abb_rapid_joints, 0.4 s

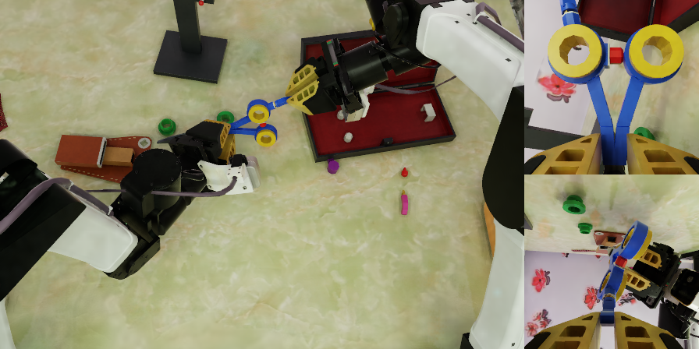R joints 13 123 100 -59 -60 95, 393 -71 140, -13 86 -50, -99 -17 -4, 7. L joints -41 113 32 69 -7 63, 365 32 79, 83 -52 -21, -39 -26 -88, 16. Camera 2 3 707, 42 -4 -91, -2 -100 4
T_ROB_R: MoveAbsJ [12.7,123.3,99.6,-59.1,-60.2,95.3], vmax, fine, tool0;
T_ROB_R: g_MoveTo 7.3;
T_ROB_L: MoveAbsJ [-40.9,112.8,31.8,69.2,-7.2,63.2], vmax, fine, tool0;
T_ROB_L: g_MoveTo 16.3;

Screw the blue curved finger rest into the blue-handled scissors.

T_ROB_R: MoveAbsJ [12.3,126.9,103.0,-63.6,-61.4,113.2], vmax, fine, tool0;
T_ROB_R: g_MoveTo 0.0;
T_ROB_L: MoveAbsJ [-40.9,112.8,31.8,68.9,-7.1,63.2], vmax, fine, tool0;
T_ROB_L: g_MoveTo 0.0;
